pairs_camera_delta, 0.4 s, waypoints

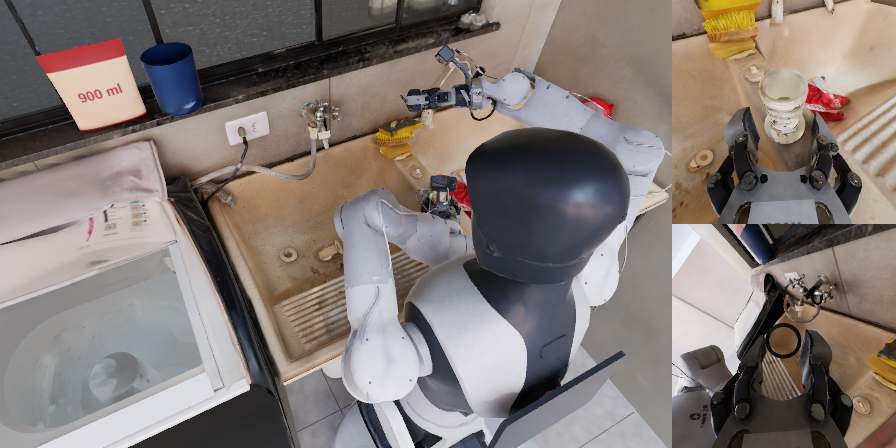R 186 -313 1134, -99 6 13, 11 -24 96, 47. L 300 -79 1308, 7 -59 81, 100 5 -4, 77. Camera 1261, 0 -62 -78

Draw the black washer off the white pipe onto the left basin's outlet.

R: position x=+0 y=+0 z=+1 rotation rx=+0.0 ry=+0.0 rz=+0.1 grip=-11 | L: position x=-2 y=+11 z=-32 rotation rx=+0.3 ry=+0.2 rz=-0.2 grip=+1
